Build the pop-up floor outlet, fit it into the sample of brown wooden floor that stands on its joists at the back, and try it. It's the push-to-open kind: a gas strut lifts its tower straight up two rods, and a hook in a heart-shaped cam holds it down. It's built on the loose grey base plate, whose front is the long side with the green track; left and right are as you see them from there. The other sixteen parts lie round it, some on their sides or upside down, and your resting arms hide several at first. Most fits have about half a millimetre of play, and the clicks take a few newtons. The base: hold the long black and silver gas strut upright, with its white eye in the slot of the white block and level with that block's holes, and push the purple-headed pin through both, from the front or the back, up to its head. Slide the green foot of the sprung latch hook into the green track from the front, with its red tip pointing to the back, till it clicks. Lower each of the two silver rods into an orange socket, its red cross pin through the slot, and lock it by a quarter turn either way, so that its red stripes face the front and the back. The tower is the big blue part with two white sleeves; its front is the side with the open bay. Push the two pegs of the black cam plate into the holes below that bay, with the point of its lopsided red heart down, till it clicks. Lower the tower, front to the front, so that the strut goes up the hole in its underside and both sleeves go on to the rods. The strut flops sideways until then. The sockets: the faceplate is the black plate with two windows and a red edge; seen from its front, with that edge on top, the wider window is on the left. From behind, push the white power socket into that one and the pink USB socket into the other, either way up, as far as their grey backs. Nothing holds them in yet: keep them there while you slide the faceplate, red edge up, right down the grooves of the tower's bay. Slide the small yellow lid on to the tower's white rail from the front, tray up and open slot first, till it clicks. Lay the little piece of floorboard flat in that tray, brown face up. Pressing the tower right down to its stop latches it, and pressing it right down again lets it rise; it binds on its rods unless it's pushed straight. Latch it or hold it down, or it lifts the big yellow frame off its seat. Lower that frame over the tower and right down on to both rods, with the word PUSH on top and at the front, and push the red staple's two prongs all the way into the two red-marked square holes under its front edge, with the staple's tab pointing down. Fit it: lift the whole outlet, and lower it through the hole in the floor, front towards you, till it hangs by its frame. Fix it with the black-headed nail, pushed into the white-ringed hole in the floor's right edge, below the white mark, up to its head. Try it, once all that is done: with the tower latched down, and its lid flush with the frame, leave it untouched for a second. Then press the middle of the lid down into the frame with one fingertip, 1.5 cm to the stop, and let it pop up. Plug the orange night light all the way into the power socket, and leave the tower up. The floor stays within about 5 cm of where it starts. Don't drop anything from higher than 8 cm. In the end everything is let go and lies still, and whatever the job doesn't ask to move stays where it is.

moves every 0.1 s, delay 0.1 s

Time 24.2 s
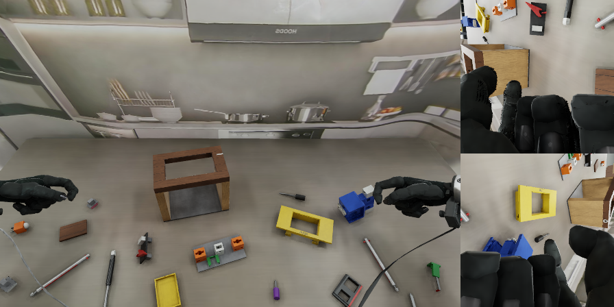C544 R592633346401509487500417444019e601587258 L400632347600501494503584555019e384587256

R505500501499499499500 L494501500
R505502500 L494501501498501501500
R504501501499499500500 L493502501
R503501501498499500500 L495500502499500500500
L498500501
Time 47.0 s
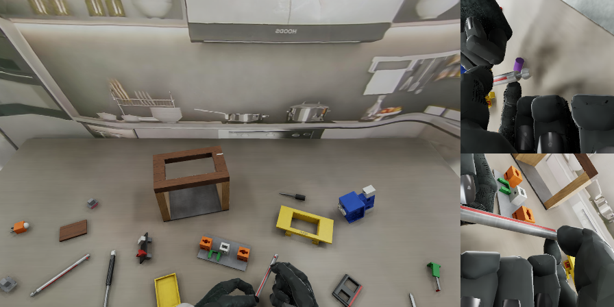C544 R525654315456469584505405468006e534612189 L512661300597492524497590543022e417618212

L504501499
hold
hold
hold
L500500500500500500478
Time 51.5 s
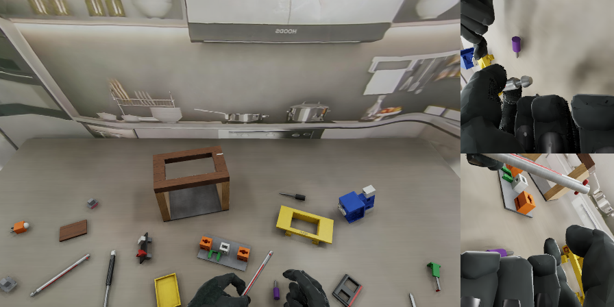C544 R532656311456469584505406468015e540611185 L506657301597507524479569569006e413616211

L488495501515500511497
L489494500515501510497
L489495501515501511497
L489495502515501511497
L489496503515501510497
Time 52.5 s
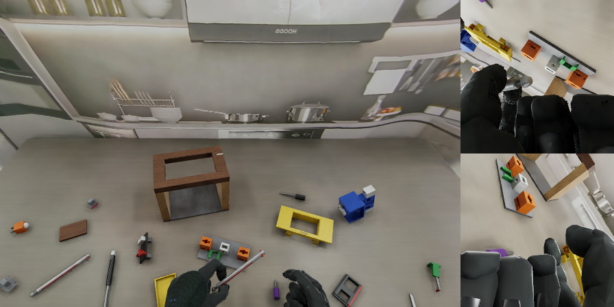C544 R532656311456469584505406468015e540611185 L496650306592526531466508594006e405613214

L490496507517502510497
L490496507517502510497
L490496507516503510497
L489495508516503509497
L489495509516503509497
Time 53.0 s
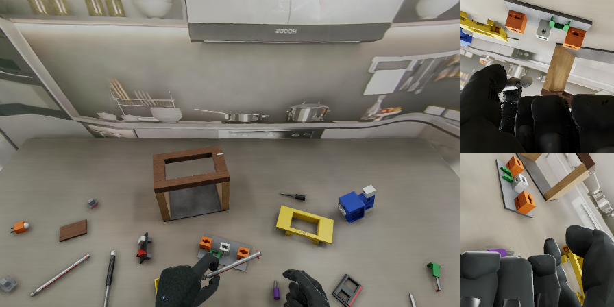C544 R532656311456469584505406468015e540611185 L491647309588531536472474592006e403612218

L490496509516504510497
L490495510517504510497
L489495510517504509497
L489495510516504509497
L493498507509502506497
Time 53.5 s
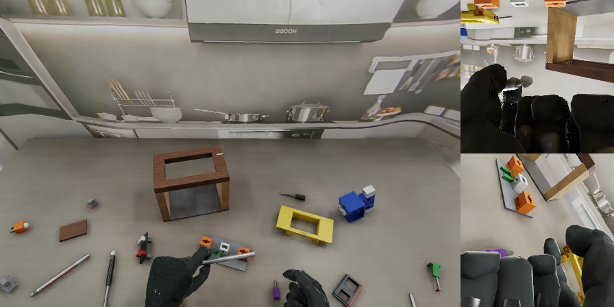C544 R532656311456469584505406468015e540611185 L486644313585534539485444581006e401611223

L494498506508502505497
L494496506510503506497
L493496507510503506497
L495498505506501503497
L495498504506501503497
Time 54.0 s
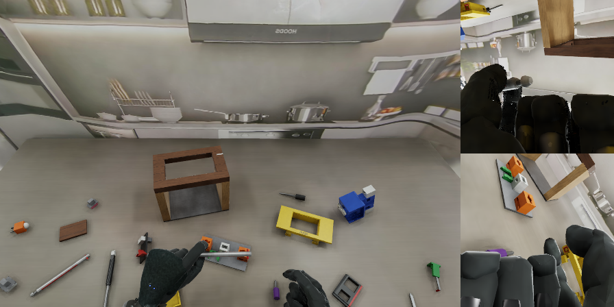C544 R532656311456469584505406468015e540611185 L484643315584536541493432573006e399611227

L495497505508502505497
L494496507509503506497
L494497506508502505497
L496499504504501502497
L498500502
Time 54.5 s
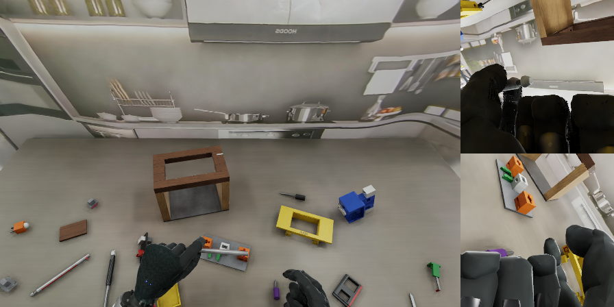C544 R532656311456469584505406468015e540611185 L482642317583537542500424565006e399610230

hold
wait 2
L496497504507502504497
L493495507513505508497
L491495511515506511497
L492495512515506511497
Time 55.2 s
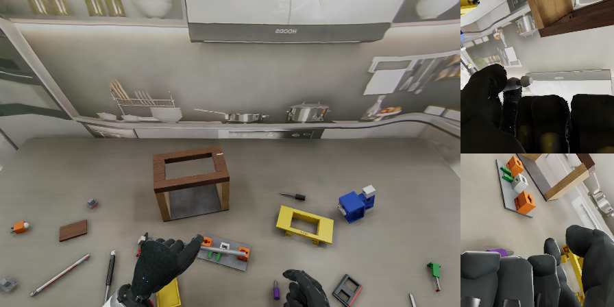C544 R532656311456469584505406468015e540611185 L480640320582538543514414550006e398609235

L492494511515506511497
L492495511515506511497
L491495511515506511497
L492495511515506511497
L492494511515506511497
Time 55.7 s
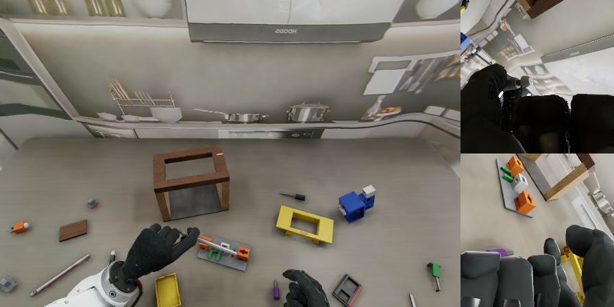C544 R532656311456469584505406468015e540611185 L477638324580542544533409526006e396606242

L493494512514506511497
L493495511514507512497
L494495511514507512497
L494495511513506512497
L496495510513506513497
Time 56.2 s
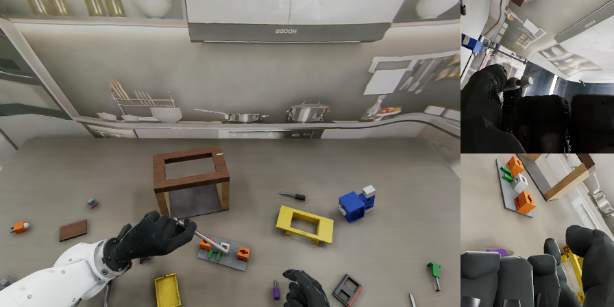C544 R532656311456469584505406468015e540611185 L475636328576547545553415498006e395602251

L496496509513507513497
L496495510513507513497
L496495510512507513497
L496495510512507513497
L498496509512507514497
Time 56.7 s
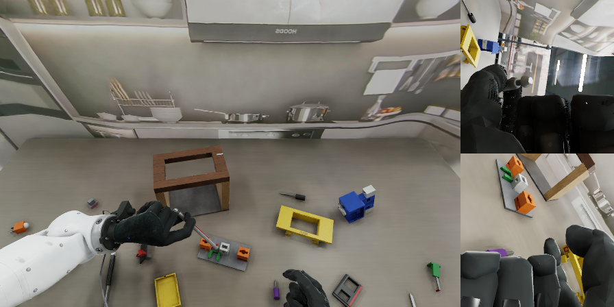C544 R532656311456469584505406468015e540611185 L474634332570554546570434473006e394597258

L500497508512506514497
L502497507511506515497
L504498505510506515497e494481514
L506498505510506515497e495481514
L507500504510507516497
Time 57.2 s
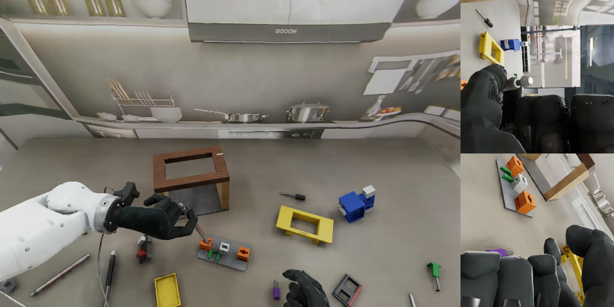C544 R532656311456469584505406468015e540611185 L475635334559564550580462454006e392590264

L508499504509506516497
L508499504509505516497
L509499504509506515497
L509499504509506515497
L511500502506504510497
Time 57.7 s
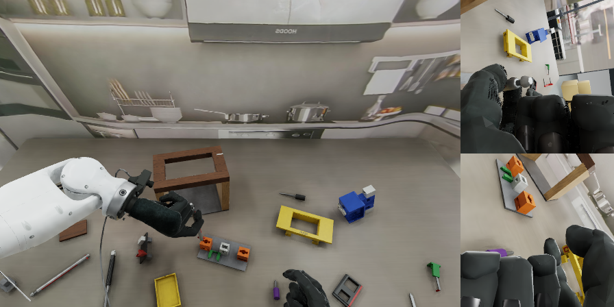C544 R532656311456469584505406468015e540611185 L478637336544571555582495443006e392584269

L511500499503503504497
L508504498502502502497
L507504498502501502497
L508504498
L508503498501501502497
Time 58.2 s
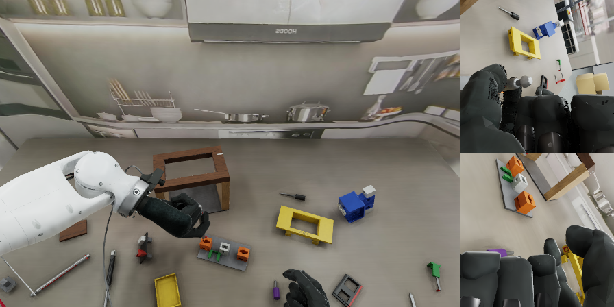C544 R532656311456469584505406468015e540611185 L482638336541571557580502440006e393583271

L506503499
L504501499
hold
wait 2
R489495509507499500500
R477491518513497501500
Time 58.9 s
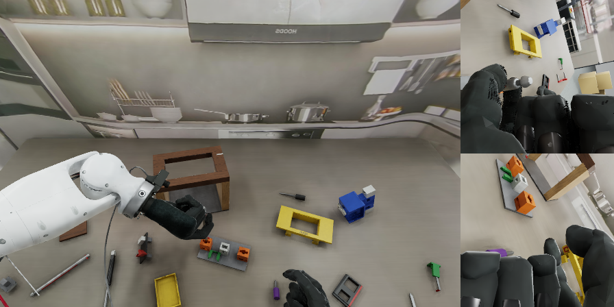C544 R532655312456466583504407464015e540611187 L483639336541571557580503440006e394584272

R478494515509497502500
R480494514508498501500
R480492515510498500500
R479492515510497501500
R487496509505498501500
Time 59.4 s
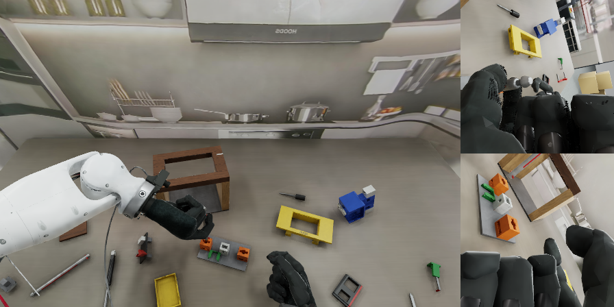C544 R522651320453450573508415447015e539614192 L483639336541571557580503440006e394584272

R489498507504499501500
R489497508505499501500
R488496508505498501500
R490496507504499500500
R492497505503499500500
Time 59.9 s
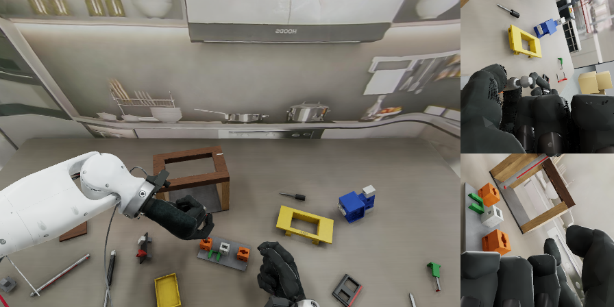C544 R517649324452445568509420441015e539616196 L483639336541571557580503440006e394584272

R492498505503499501500e504503506
R493498505503499501500e505503506
R492498505503499500500
R494498504
R496499502
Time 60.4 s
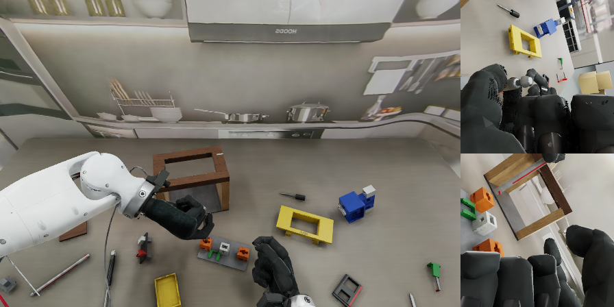C544 R515648326451441565510423437015e539617198 L483639336541571557580503440006e394584272

R497499501
R498499500
R498499500
hold
hold
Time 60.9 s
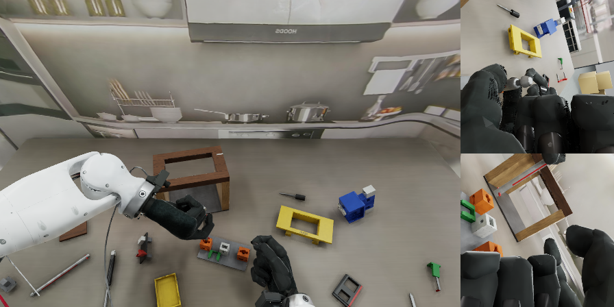C544 R514648326451441564510423437015e539618199 L484639336541571557580503440006e394584272

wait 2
L499502501
L498505501500498499497
L497507501
L496508501
L497505502
L499502501
hold
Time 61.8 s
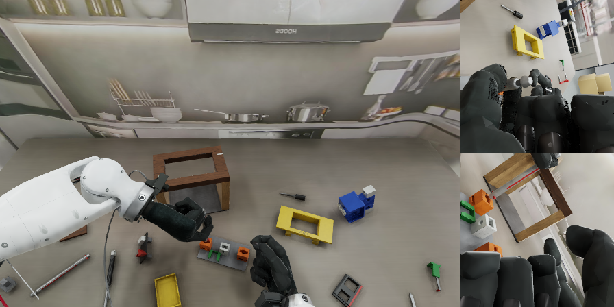C544 R514648326451441564510423437015e539618199 L483641336540571558581502441006e394585271

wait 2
L499502500500499500497
L499505500
L499506499
L499506500
L500506500
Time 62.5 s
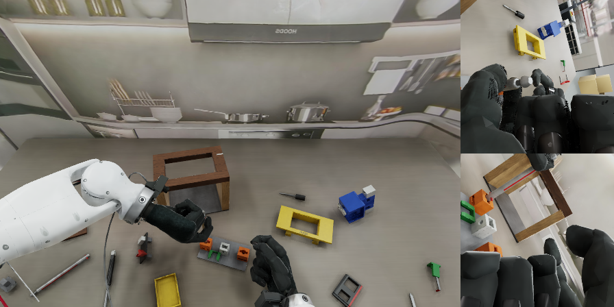C544 R514648326451441564510423437015e539618199 L483643336540571558581502442006e394585271

L500506500
L500506500
L500506500
L500504500
hold
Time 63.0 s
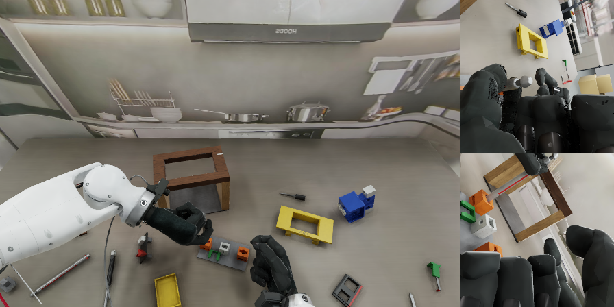C544 R514648326451441564510423437015e539618199 L483646336540571558581502442006e395586271

hold
hold
L500503500
L500506500
L500508500500501499497
L500508500
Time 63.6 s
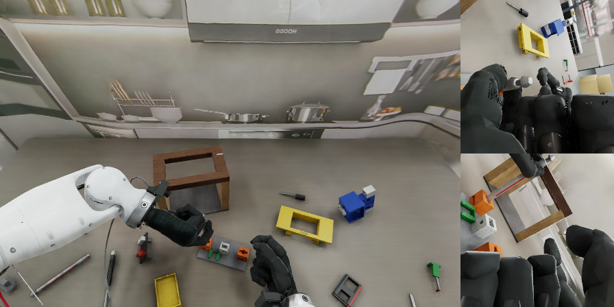C544 R514648326451441564510423437015e539618199 L483648336541570558581502441006e396587272

L499508500
L499507500499501500497
L500505500
L499504500
L498503499
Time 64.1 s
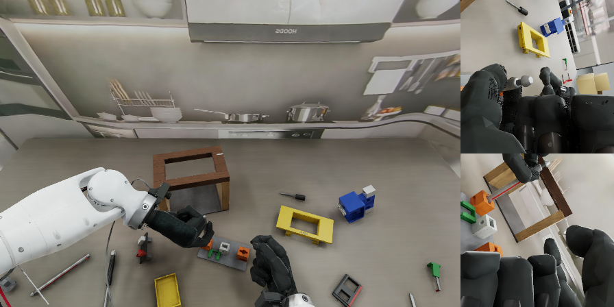C544 R514648326451441564510423437015e539618199 L483650337542570558580500441006e397588271

L498503498
L498503498
L498503498
L498503499
L498503499
L498504498
L498503499
L498503499
L498503499
L498503499
L498503499499492501497
L498503499499485501497
L497504496500483501497
L497504496499482501497
L497503496499482501497
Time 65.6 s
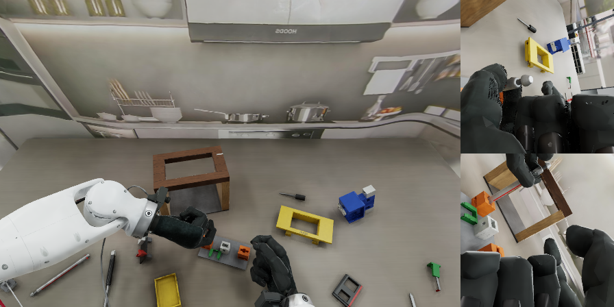C544 R514648326451441564510423437015e539618199 L484650338527570566593501462005e393588266

L497503495499482500497
L497503495499483500497
L498503496498483500497
L498503497498482500497
L499503496499482501497
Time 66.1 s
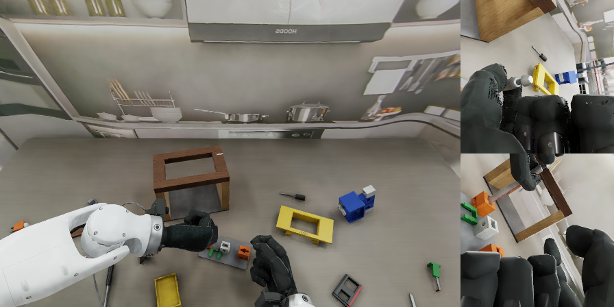C544 R514648326451441564510423437015e539618199 L483650337504570571600500494005e389591259

L498503496499482501497
L499503496499482500497
L501503497498483500497
L502503496498483499497
L501503496499482499497
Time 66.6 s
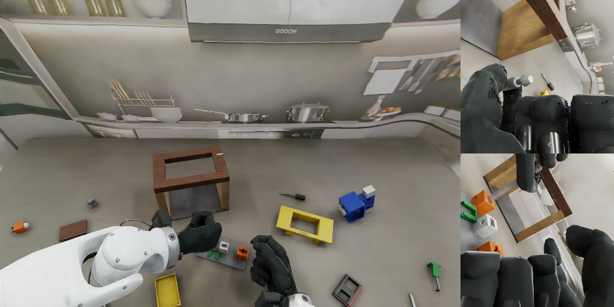C544 R514648326451441564510423437015e539618199 L482650338480570568596501528005e392596255

L502503496498482500497
L502503497498483500497
L503503497499483499497
L502503497499482499497
L503503497498482499497
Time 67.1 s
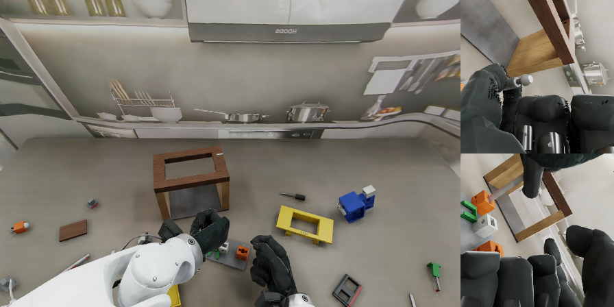C544 R514648326451441564510423437015e539618199 L482650338458570558582501558005e401606253

L503503497498483499497
L503503497498483499497
L503503498498482499497
L504503498499482499497
L504503498499490499497
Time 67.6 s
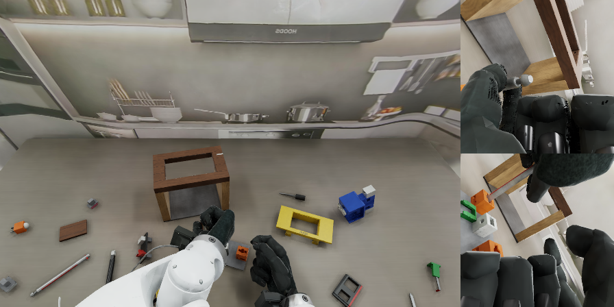C544 R514648326451441564510423437015e539618199 L482650337442570541558501581005e414614251

L504503498498498499497
L500503499
L500503499
L500503499
L500503499
L500503499
L500502499
L500502499
L500502499
L500502499
L500502499
L500502499
L500502499500500500519
L500502499500500500519
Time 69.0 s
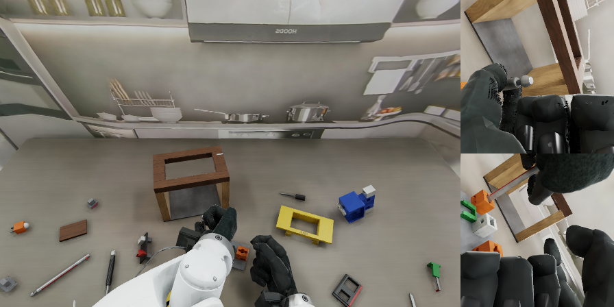C544 R514648326451441564510423437015e539618199 L483650337441571539557501582008e418616250

L500502499500500500512
hold
L500498501
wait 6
L506497497
L510495494
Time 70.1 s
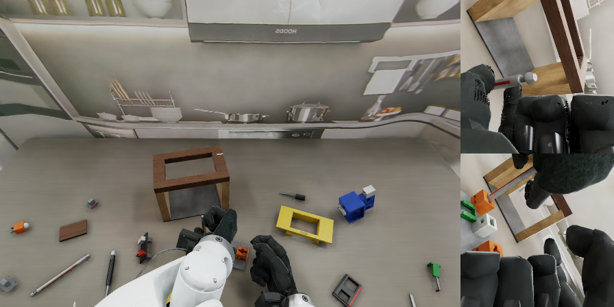C544 R514648326451441564510423437015e539618199 L483650337441571539556501583020e419616250

L513494492
L508497495
L507499496
L506498496
L508498495
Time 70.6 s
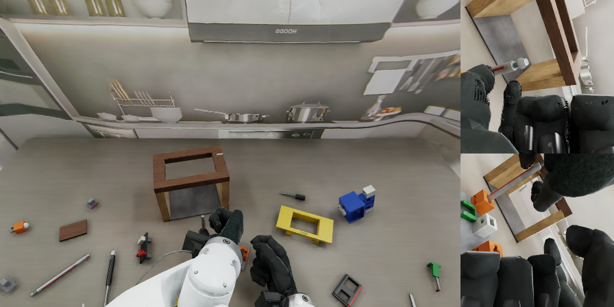C544 R514648326451441564510423437015e539618199 L487648334441571539556501583020e421617250

L508498495
L508498494
L506498495
L504499497
L502500498
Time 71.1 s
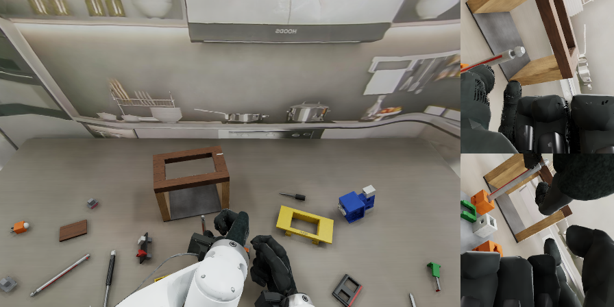C544 R514648326451441564510423437015e539618199 L489647333441571539556501583020e423618249

L502500499
L502501499
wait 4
R500500500500500500506 L498499496497501494500
R500500500500500500506 L496497492495501488500
L492495492495500485500
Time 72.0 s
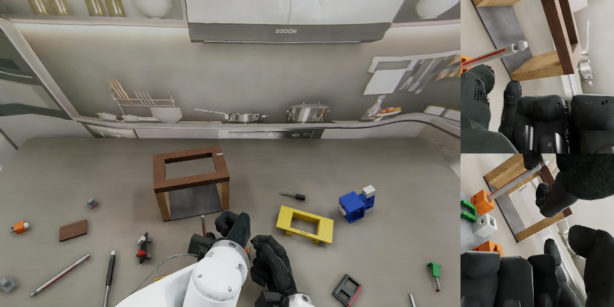C544 R514648326451441564510423437020e539618199 L490646331448577537558499582020e421618247

L492497491494500485500
L491497492494500485500
L492496492494500485500
L491496492494500486500
L491496492494500486500
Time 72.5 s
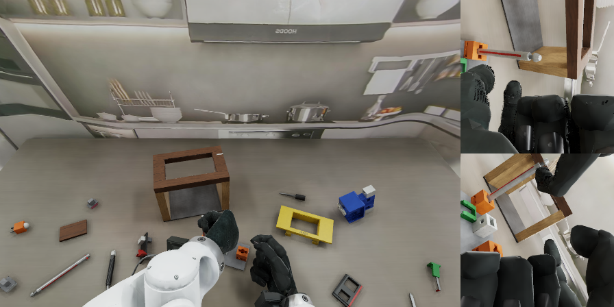C544 R514648326451441564510423437020e539618199 L488645326473592528558492581020e411616240

L490497492494499485500
L490498492495499485500
L489499492495498485500
L488500492495498485500
R490493504505496494500 L486500492496497485500
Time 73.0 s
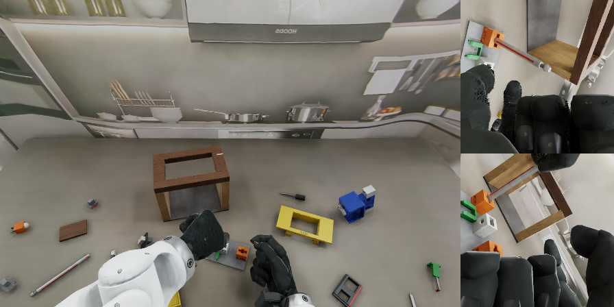C544 R514648326451441564510423437020e540618200 L485643322501598518553484583020e403613232

R480485508509493488500 L485502492496496486500
R476481510511492487500 L485503491496496486500
R475480509512492487500 L484503492497496485500
R476481509511492487500 L484504492497496485500
R476482509511492487500 L483505492496496486500
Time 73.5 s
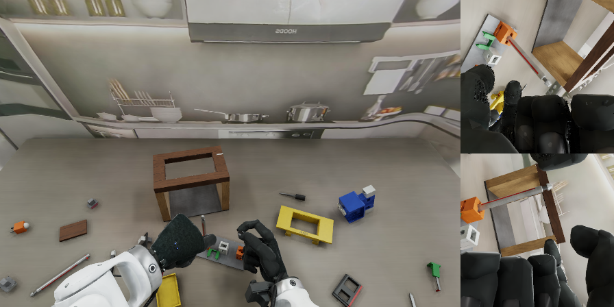C544 R503640330430445546503434425020e543620205 L479643318529595513542475587020e396607221

R476482508512492486500 L483505491496496486500
R477483506512492487500 L483505492496495486500
R478485504512492487500 L483507492496494486500
R479487502512493487500 L482506492497493486500
R481488500512493488500 L481507491497492487500
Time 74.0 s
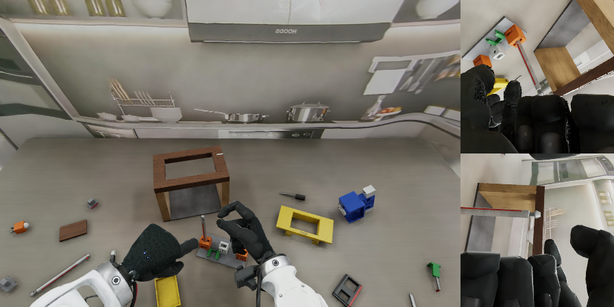C544 R491632333413457525499452412020e547622212 L472644314553584512526470592020e392603212

R482489498512493488500 L482507491498492488500
R490494499508496492500 L489505495498495493500
R491495499507496494500 L490505496498495493500
R490495498508496492500 L489502497499494491500
R490494498507496493500 L489505495499494493500
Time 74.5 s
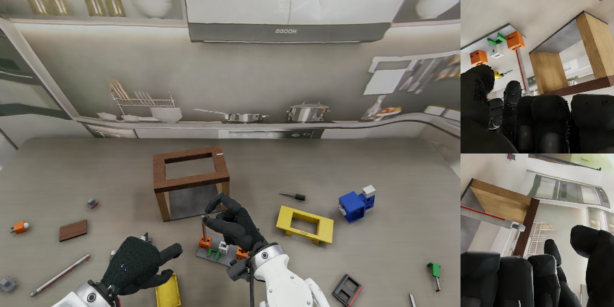C544 R485628332405470511500467406020e550623217 L466646311565574516511470595020e393601205

R493495499505497496500 L492503497499497495500
R494497499505498496500 L493502498499497495500
R494498498505498495500 L492501499500496495500
R493498498505497495500 L492502497499496495500
R494497498505497495500 L492502497499496495500
